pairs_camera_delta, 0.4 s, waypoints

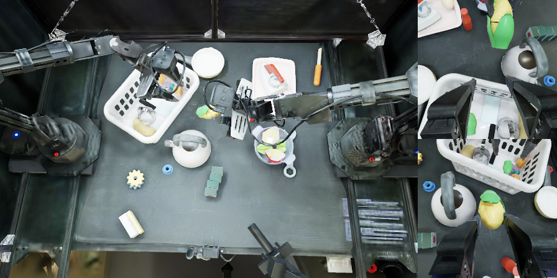R 20 -77 812, -66 -4 75, 20 -97 13, 30. L -89 -134 834, 67 43 61, -30 91 -30, 41. Camera 925, -1 -32 -95

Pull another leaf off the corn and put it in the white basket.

R: position x=-4 y=+1 z=-3 rotation rx=+14.9 ry=+0.6 rz=-17.2 grip=-30 | L: position x=+25 y=+19 z=-28 rotation rx=-3.8 ry=+9.0 rz=-1.2 grip=+1
